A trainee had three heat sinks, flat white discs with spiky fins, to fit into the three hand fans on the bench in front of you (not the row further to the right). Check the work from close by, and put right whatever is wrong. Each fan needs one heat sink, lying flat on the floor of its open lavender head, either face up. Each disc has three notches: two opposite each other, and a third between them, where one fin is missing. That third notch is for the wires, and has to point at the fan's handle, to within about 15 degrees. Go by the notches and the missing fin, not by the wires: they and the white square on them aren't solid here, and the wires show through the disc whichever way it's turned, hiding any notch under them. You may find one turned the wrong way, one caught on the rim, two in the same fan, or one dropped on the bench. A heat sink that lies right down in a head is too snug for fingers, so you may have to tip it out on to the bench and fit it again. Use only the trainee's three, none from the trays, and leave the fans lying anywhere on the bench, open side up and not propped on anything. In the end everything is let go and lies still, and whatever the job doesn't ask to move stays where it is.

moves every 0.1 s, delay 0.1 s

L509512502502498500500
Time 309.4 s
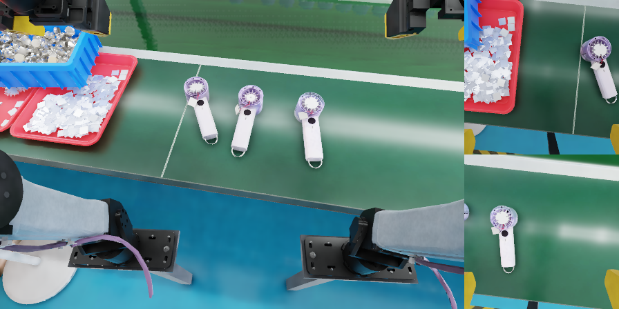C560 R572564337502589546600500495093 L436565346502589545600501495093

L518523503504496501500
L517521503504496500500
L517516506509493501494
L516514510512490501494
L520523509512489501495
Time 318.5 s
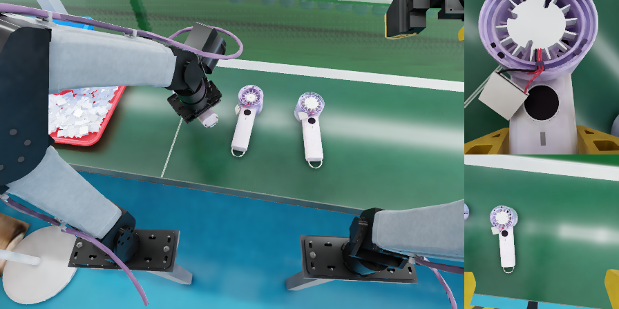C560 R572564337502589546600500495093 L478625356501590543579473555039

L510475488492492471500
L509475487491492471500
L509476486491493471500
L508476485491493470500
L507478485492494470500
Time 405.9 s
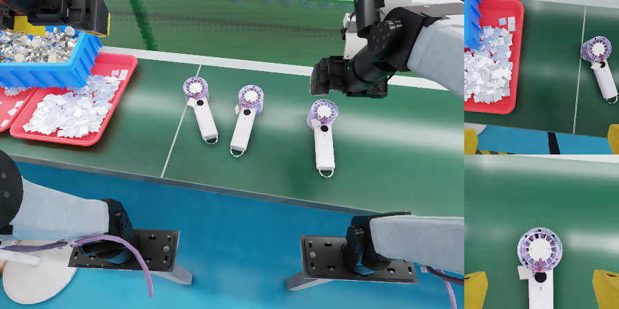C560 R555603349504586551600500492075 L436566346501589545600501495090

hold
hold
hold
hold
hold
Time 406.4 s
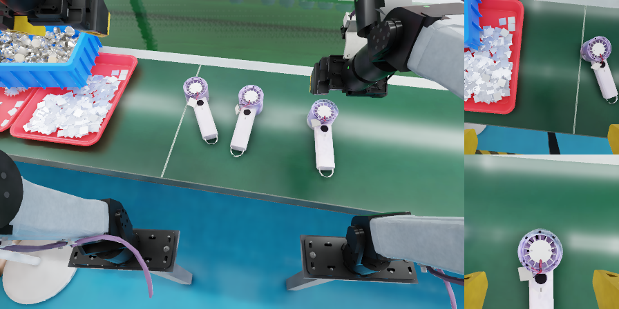C560 R555603349504585552600500492075 L436566346501589545600501495090

hold
hold
hold
hold
hold
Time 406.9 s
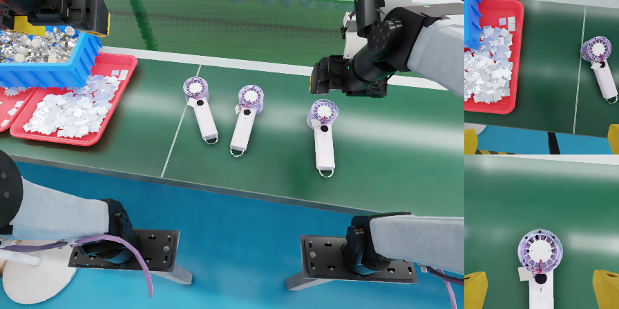C560 R555603349504585552600500492075 L436566346501589545600501495090

hold
hold
hold
hold
hold
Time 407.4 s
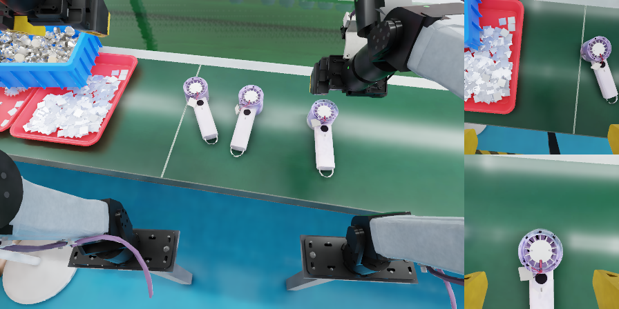C560 R555603349504585552600500492075 L436566346501589545600501495090

done
